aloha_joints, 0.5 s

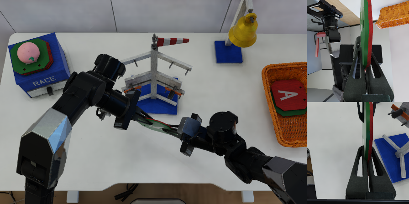R joints 37 105 -39 -40 28 -18, 285 -17 203, 36 85 -37, 93 -35 10, 6. L joints -26 125 -108 59 -51 -100, 303 34 224, -23 -76 -61, 93 -35 9, 6. Camera 39 25 1035, 36 0 -93, -1 -100 0
[-0.459, 2.190, -1.885, 1.037, -0.893, -1.753, 0.06, 0.652, 1.825, -0.672, -0.702, 0.495, -0.306, 0.06]

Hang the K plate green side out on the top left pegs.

[-0.459, 2.190, -1.885, 1.033, -0.893, -1.755, 0.47, 0.646, 1.828, -0.673, -0.701, 0.500, -0.307, 0.00]
